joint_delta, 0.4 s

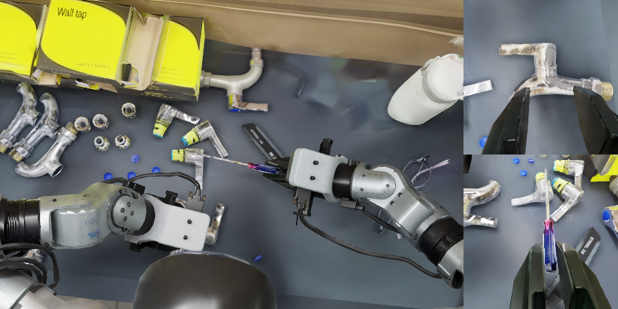R joints -55 -65 73 -1 47 -13 35, 241 -50 60, 11 86 -50, 99 -12 2, 10. L joints -73 80 -77 -51 -48 47 -28, 140 71 61, -9 -45 -89, -99 16 2, 34. Camera 121 -4 943, 15 2 -99, 11 -99 0

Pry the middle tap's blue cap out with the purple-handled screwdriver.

R549484506326542612229490 L526554489531561391447499
